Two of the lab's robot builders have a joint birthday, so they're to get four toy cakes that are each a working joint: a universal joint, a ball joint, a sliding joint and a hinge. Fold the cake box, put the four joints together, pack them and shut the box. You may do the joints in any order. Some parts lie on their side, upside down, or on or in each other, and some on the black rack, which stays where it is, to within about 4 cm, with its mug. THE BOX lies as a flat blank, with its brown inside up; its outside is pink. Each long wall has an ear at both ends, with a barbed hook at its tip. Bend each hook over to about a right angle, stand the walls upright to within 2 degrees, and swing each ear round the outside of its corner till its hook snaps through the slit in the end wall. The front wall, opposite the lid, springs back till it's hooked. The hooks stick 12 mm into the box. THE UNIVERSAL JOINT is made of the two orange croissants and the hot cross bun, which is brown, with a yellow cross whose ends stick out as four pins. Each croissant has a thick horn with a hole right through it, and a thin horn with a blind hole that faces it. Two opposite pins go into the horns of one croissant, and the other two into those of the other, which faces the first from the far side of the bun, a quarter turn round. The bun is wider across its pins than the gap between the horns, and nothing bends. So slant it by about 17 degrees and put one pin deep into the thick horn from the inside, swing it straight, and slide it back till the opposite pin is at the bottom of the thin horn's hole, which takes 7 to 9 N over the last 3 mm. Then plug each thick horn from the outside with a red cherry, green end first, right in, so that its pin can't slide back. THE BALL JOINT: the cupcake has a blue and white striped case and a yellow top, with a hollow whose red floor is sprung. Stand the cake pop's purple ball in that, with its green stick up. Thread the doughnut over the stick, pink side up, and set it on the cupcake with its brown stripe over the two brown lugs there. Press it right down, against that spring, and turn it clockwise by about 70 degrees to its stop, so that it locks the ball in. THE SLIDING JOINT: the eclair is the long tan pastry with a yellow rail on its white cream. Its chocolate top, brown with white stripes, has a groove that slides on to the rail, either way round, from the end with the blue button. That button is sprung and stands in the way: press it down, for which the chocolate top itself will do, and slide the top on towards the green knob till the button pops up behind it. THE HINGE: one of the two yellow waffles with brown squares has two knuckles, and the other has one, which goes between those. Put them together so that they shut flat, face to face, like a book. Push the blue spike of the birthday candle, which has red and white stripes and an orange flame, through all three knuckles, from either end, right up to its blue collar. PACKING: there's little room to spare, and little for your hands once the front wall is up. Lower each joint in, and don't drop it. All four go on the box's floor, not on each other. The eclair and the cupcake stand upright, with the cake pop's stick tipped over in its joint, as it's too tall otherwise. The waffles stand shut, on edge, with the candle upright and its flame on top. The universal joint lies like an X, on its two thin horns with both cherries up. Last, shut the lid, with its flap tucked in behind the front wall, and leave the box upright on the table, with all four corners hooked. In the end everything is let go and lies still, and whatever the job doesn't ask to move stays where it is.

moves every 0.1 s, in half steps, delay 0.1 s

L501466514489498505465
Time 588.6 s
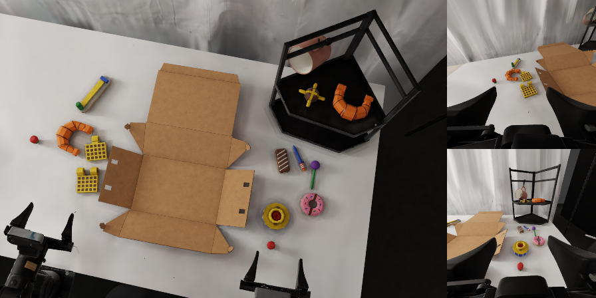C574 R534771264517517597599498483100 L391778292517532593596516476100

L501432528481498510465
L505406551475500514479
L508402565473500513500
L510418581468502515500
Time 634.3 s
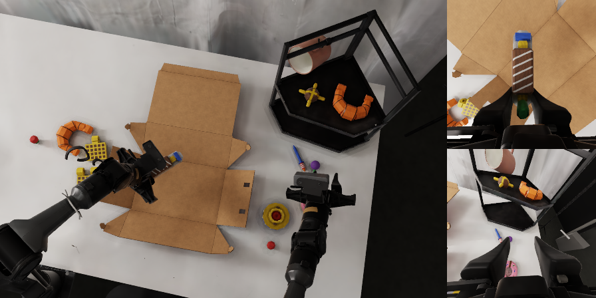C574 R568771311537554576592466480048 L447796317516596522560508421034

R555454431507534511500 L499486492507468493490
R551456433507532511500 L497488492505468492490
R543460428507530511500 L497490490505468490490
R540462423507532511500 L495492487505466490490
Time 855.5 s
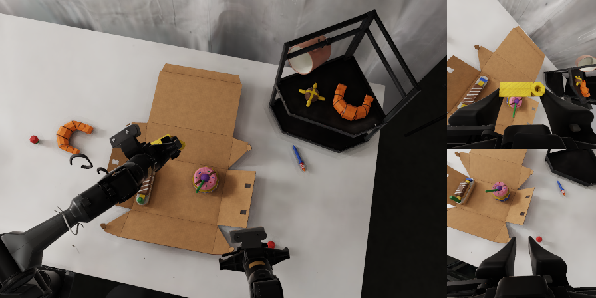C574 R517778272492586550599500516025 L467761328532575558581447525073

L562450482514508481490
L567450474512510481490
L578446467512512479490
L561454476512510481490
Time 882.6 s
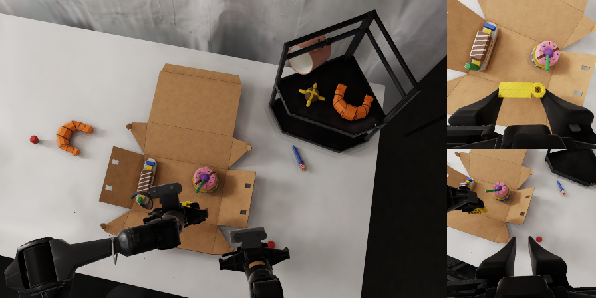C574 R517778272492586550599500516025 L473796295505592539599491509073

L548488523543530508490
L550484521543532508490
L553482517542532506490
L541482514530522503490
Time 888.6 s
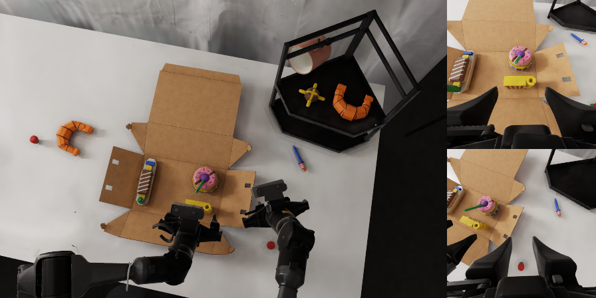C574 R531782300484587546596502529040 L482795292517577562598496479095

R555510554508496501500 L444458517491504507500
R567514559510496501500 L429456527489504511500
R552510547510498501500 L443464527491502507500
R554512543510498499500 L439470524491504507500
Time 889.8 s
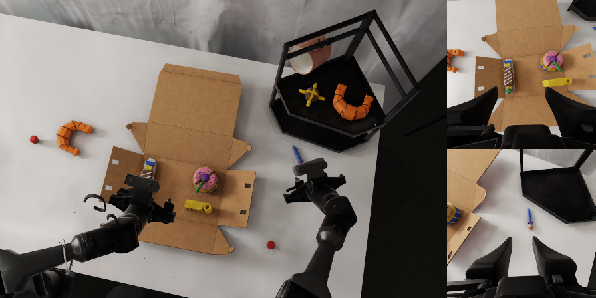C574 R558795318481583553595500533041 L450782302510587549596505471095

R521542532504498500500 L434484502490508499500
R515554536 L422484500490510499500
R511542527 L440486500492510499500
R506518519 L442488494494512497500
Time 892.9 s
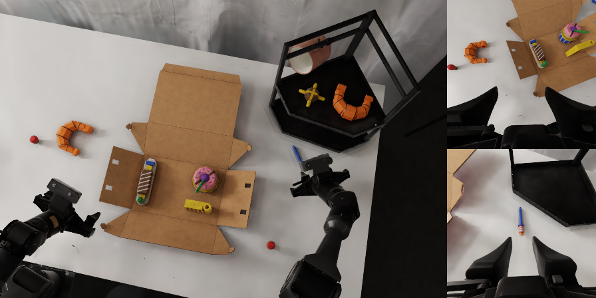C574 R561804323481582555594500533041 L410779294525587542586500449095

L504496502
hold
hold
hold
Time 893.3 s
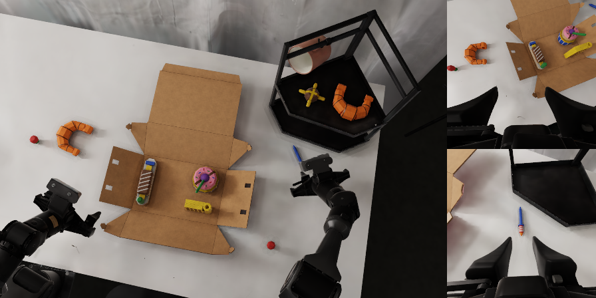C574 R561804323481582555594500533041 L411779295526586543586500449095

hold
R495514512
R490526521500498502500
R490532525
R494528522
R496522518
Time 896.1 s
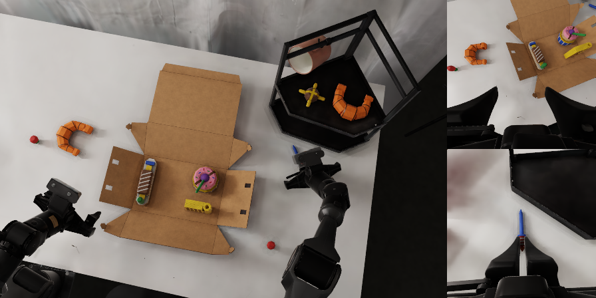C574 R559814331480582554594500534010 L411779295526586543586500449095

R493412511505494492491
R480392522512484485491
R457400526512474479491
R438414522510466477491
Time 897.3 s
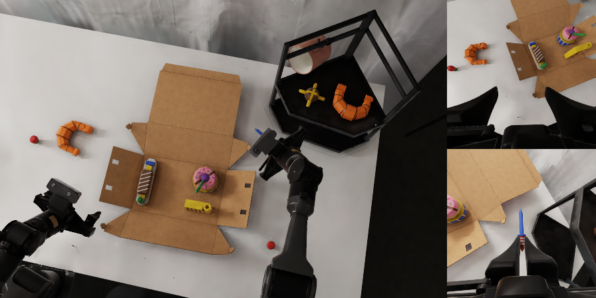C574 R531782338481582553558465574010 L411779295526586543586500449095

R433452483503466468491
R434452479503466468491
R438456476503468466491
R440458472503468466491
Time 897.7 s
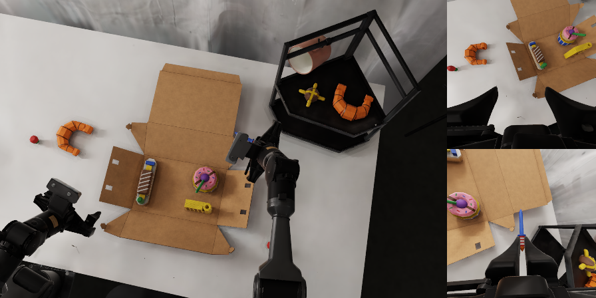C574 R519776336484584551534456583010 L411779295526586543586500449095

R443462468503468464491
R445464467503470464491
R449468463503470464491
R454470461503472464491
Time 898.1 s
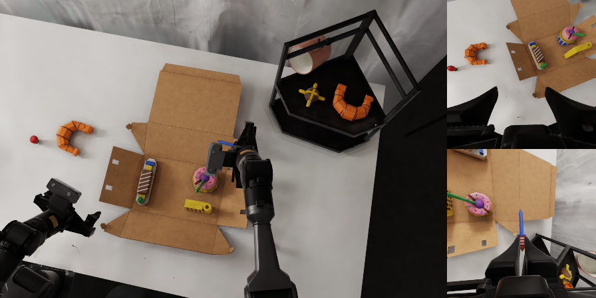C574 R508771331490586550507450586010 L411779295526586543586500449095

R460474458504472462491
R464478456504474462491
R468484453502474460491
R473490451502474460491
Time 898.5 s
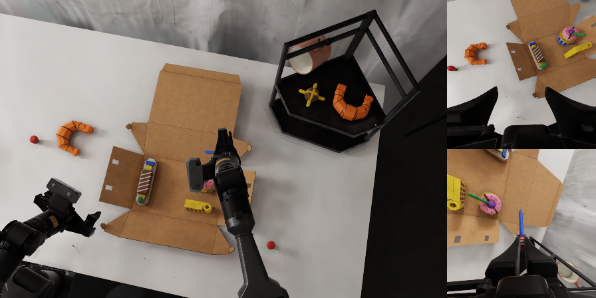C574 R499767325498586552481449584010 L411779295526586543586500449095

R479494450502476460491
R481496450502476460491
R485496452504478458491
R489498453504478458491
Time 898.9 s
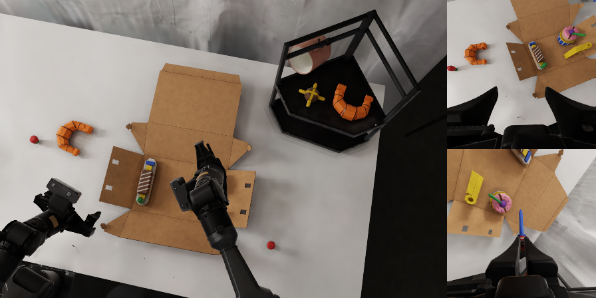C574 R493767318507584553456455578010 L411779295526586543586500449095

R493498453504478458491
R496498455506476458491
R498496458508478459491
R500494460510478459491
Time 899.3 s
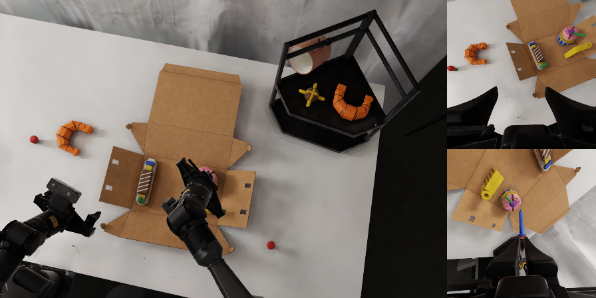C574 R489767310517580557435465568010 L411779295526586543586500449095

R500494462510478459491
R501494464512478459491
R503496464512478459491
R503498466512478459491
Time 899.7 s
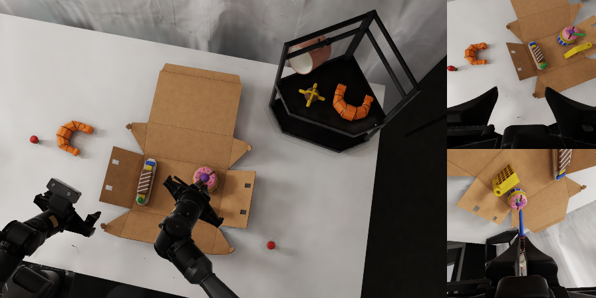C574 R487767304523573564419478554010 L411779295526586543586500449095

R511512467508478459491
R517522468506482460491
R518518478503488470491
R517516488504496480491
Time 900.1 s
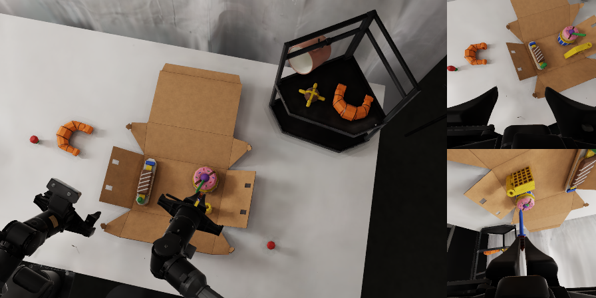C574 R487771299528567569410495542010 L411779295526586543586500449095

R517516496503500490491
R516520498503502492491
R512520499503502494491
R508520501
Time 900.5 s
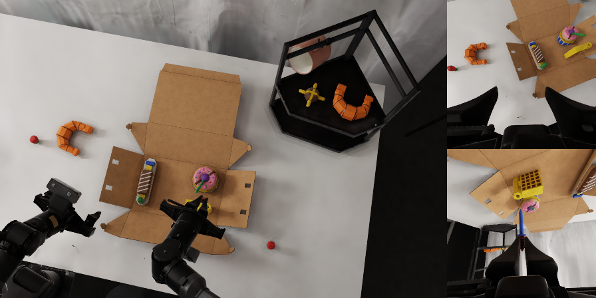C574 R488774298531565569409498542010 L411779295526586543586500449095

R506520503
R506520503
R506520503
R506516503
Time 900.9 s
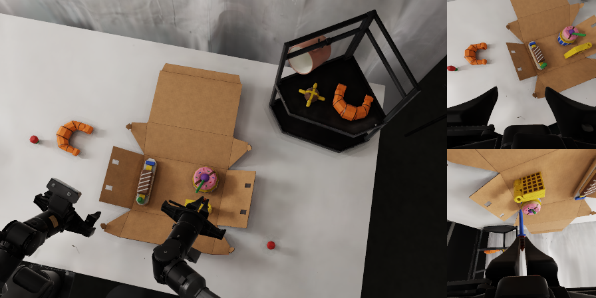C574 R488777298531565569409498542010 L411779295526586543586500449095

R506510503
R506504503
R506502503
R506502501
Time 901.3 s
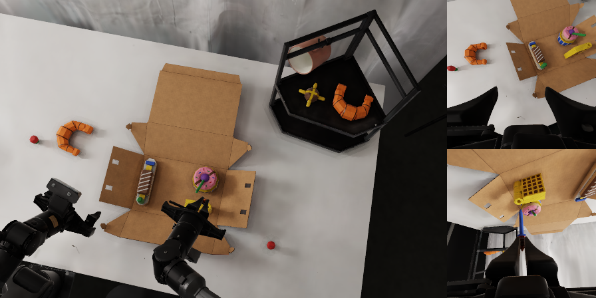C574 R488778298531565569409498542010 L411779295526586543586500449095

R506502501
R506502503
R506502503
R506502503
R506502501
R506502501
R506502501
R504502500
R504502500
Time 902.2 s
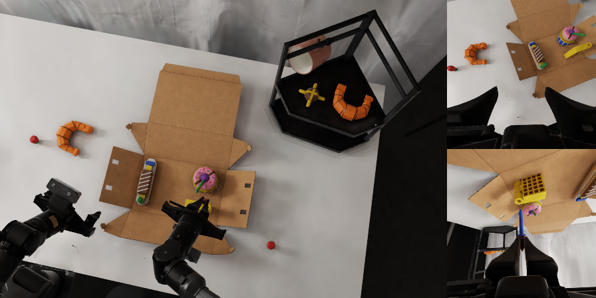C574 R489778298531565570409498542010 L411779295526586543586500449095

R504502500
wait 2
R502510500
R502516500
R502518500
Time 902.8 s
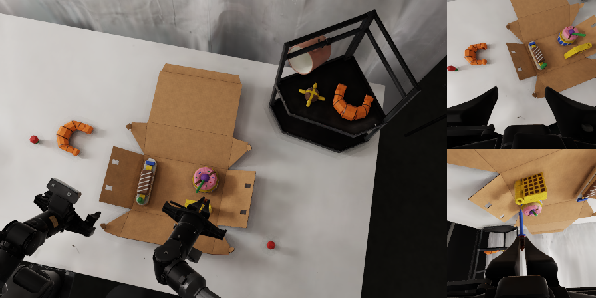C574 R489779298532564570409499542010 L411779295526586543586500449095

R500518502
R500518502500500500491
R500518502
R502514500
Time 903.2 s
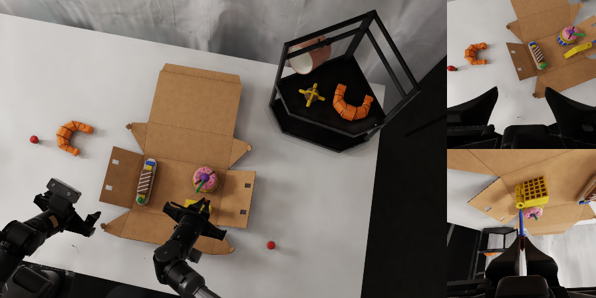C574 R489782298532564570409499542010 L411779295526586543586500449095

R502508500
R502504500
hold
hold
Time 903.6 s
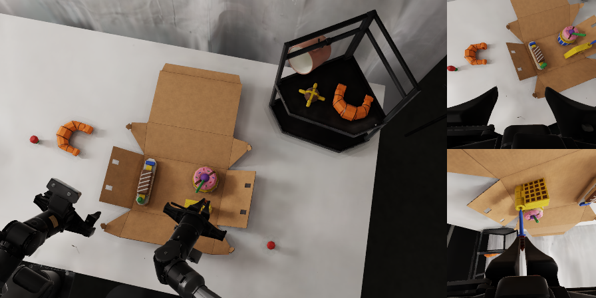C574 R489783298532564570409498542010 L411779295526586543586500449095

R502502502
R504502502
R504502502
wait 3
R502510502
R502520502
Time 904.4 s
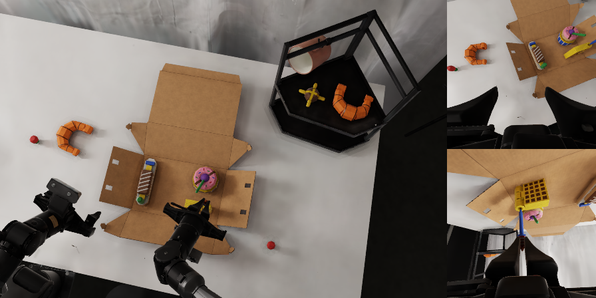C574 R489783298531564570409499542010 L411779295526586543586500449095

R502526500
R502530500
R502530502
R502530502
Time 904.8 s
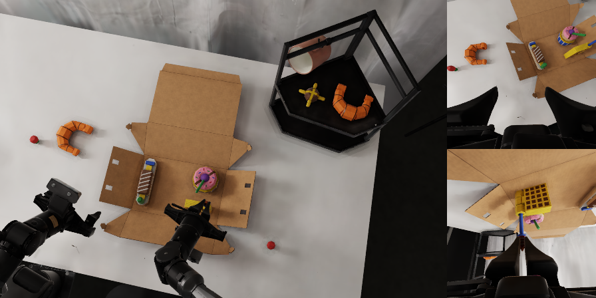C574 R489788298531564570409499542010 L411779295526586543586500449095

R502528502
R502530502
R502530502
R502530502
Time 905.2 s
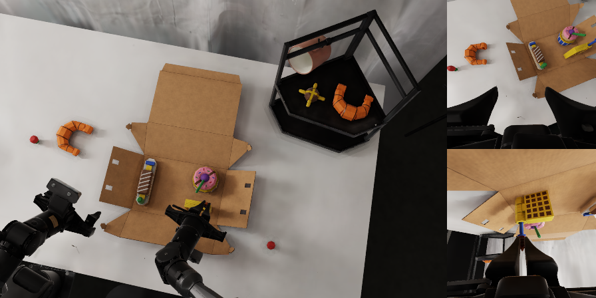C574 R489793298532564570409499542010 L411779295526586543586500449095

R502522502
R500522500
R502522500
R500524500
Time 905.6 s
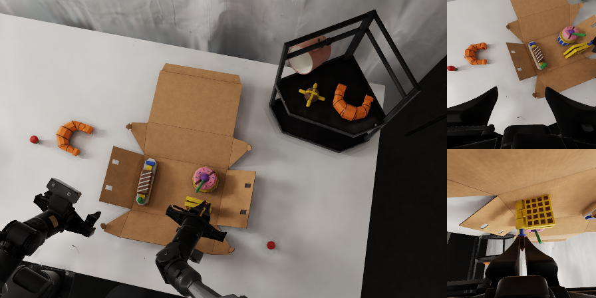C574 R489795298532563571409498542010 L411779295526586543586500449095

R500522500
R500518498496502500491
R500514496496500502491
R500510498
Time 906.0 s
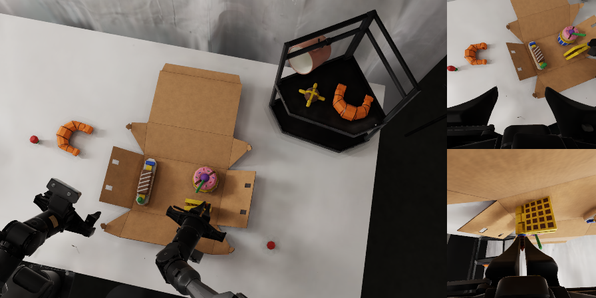C574 R489798298532564570409499542010 L411779295526586543586500449095

R500508498
R502504498498502502491
R502500500
hold
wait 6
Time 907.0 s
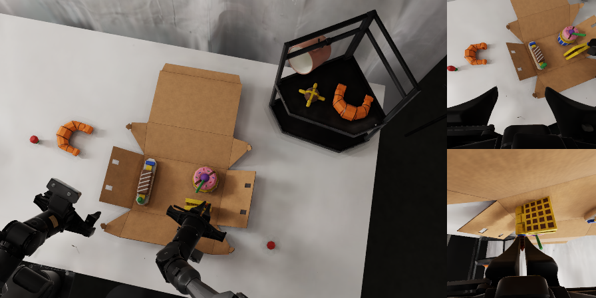C574 R489798298532564570409499542010 L411779295526586543586500449095

hold
hold
R500502498500500498518
R500502498500500498518
R500500498502500498513
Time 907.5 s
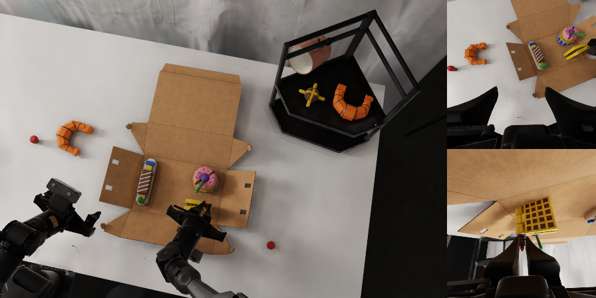C574 R489798298532565569410498543026 L411779295526586543586500449095

hold
hold
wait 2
R494480481
R484462460
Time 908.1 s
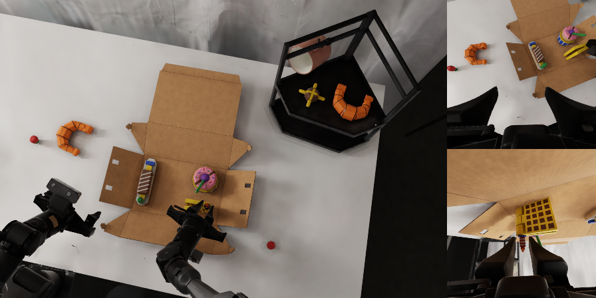C574 R489798297532565569410499543026 L411779295526586543586500449095

R480450454501504506500
R484446456500508516500
R501458470501520526500 L523496508498514504460
R516468481501526532500 L548492519495530508460
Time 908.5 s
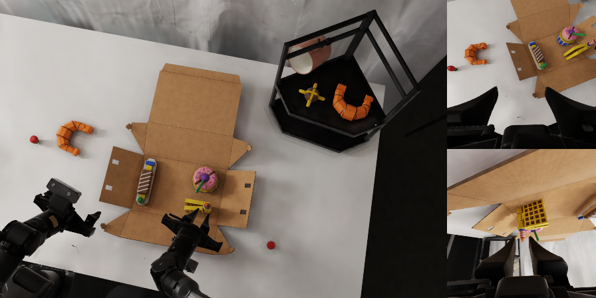C574 R486792291530566568411493546026 L411778295526586543586500449081

R527478487501534534500 L570488527495542510469
R535482489499538534500 L580494526493546511489
R537488488499538534500 L582502522493548511500
R537490488499538534500 L585508518493548511500
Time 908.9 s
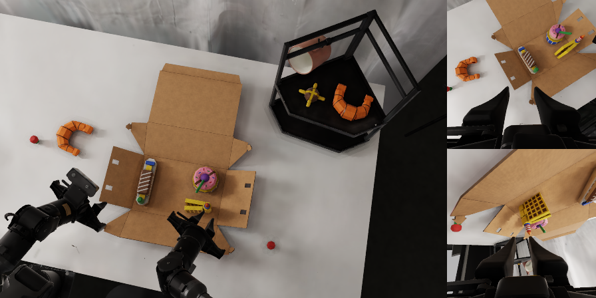C574 R491789289531572562424479561026 L423777300531589534571503430051

R535492487499538534500 L587512516493548511500
R533492487499538536500 L589516513493548509500
R521494490499526526500 L560512506495534508500
R519496490499526526500 L560516502495534506500
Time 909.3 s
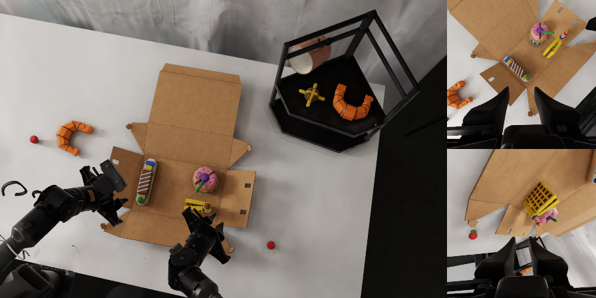C574 R497788287531577556442469575026 L436779303534591525551504414051

R521496488501528526500 L568520503495536508500
R517496492502524522500 L556518501495530506500
R517494490502526524500 L560522498495532506500
R517494490501528526500 L569526497493536505500
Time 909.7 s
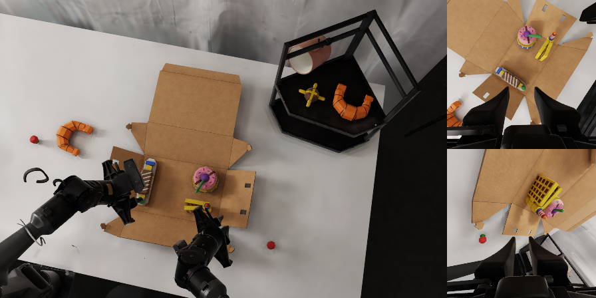C574 R501788285530580552456464582026 L445781304535592518537504407051

R515494491502524524500 L559524496495530506500
R515494489502524524500 L561528492495534506500
R515494487501528526500 L567534488495536506500
R511494491502524524500 L559530490496532504500
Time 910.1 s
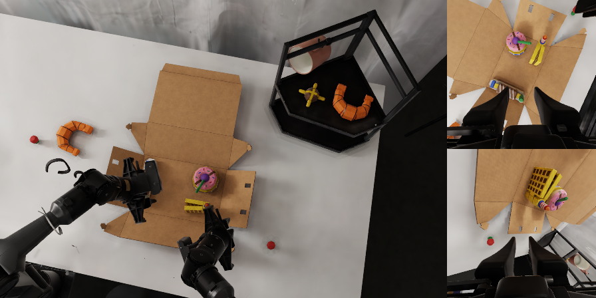C574 R504788283528583547473460587026 L456786304536593510519504402051

R511494491502526524500 L562534484496534504500
R511494489503528526500 L566538480496536504500
R511494491504524522500 L560534482496532504500
R511494491504526524500 L560540478494532503500
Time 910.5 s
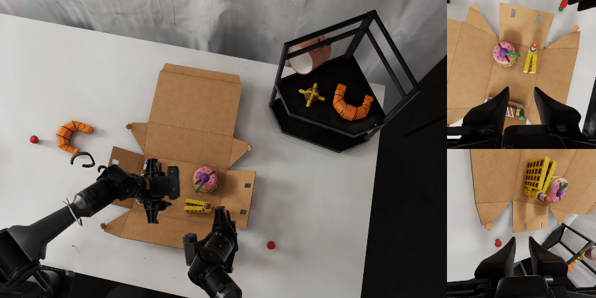C574 R507787281526586544490457590026 L466791303536593503501503400051

R511492491503528526500 L563546476494534503500
R507492493504524524500 L555542475496532504500
R507492491505528527500 L544554478496522504500
R509492489505532529500 L534564483496510502500
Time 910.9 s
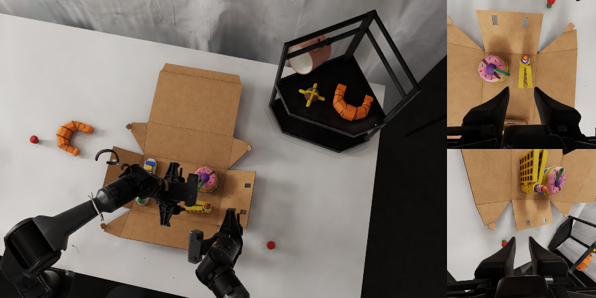C574 R509787280523588541508456590026 L475798300534594496485501401051

R505492492504524522500 L523550490
R505492492504526524500 L515530495
R507490493505530529500 L507514495
R509490491507536533500 L503508492
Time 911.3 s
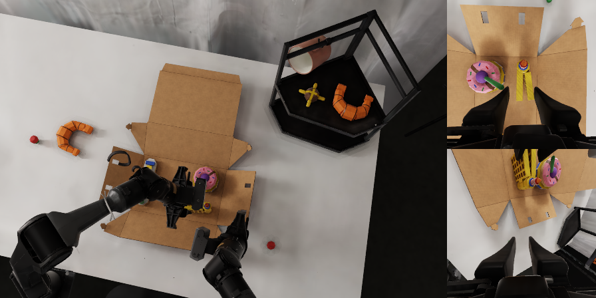C574 R512786278519590539527458586026 L477803300535594495484501401051

R507488489509538533500 L501508492
R505488490509538533500 L501510492
R505486490509538533500 L501510492
R505486492509540535500 L501508492
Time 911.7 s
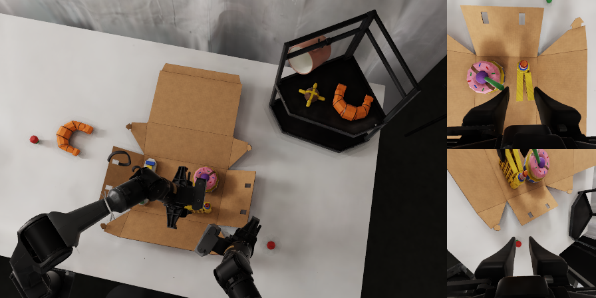C574 R514785275513592538551461577026 L477803300535594495484501401051

R503484492509540535500 L501508492
R503484494509538535500 L501510492
R502484496511538533500 L501510492
R500482496511538533500 L501508492
